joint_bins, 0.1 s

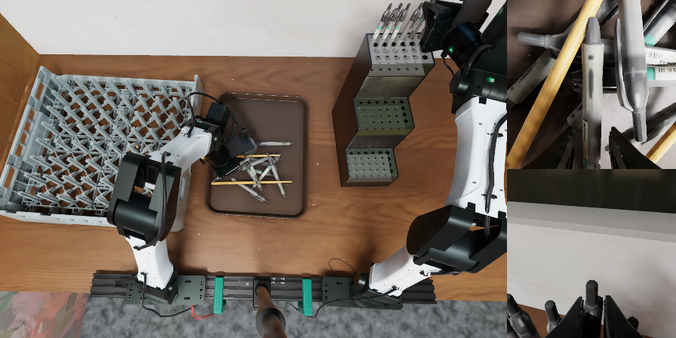R joints -15 104 106 -15 -30 -5, 544 -322 420, 95 25 -20, 26 -97 -2, 11. L joints -18 115 71 -41 17 41, 339 94 28, -1 -29 -96, -86 -48 15, 21. Camera 24 19 906, 34 1 -94, 2 -100 -1

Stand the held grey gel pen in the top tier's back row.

128 128 128 128 128 128 0 128 128 128 128 128 128 55
